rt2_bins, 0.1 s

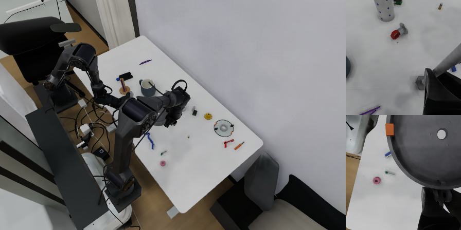R 340 -180 200, -6 17 -98, 94 34 1, 22. L 266 31 93, 58 -49 -65, -65 -76 0, 10. Camera -2 -611 1095, 34 43 -84, 78 -62 0

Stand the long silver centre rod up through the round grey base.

0 128 128 128 128 128 128 255 128 128 126 128 128 128 255
